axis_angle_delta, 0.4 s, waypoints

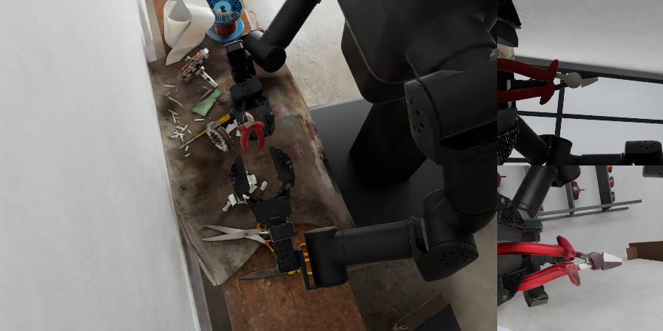R 214 2 208, 3 97 26, 99 1 -15, 15. L 240 56 227, 4 -95 30, -100 -1 9, 65. Camera 357 449 1043, -10 -41 -91, -97 25 0

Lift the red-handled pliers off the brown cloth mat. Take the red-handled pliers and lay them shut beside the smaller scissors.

right position: 0.0 0.0 0.0; gripper: 0.0
left position: -0.4 -4.1 1.4; rotation: -0.88 0.46 -0.11 0.6; gripper: 2.5
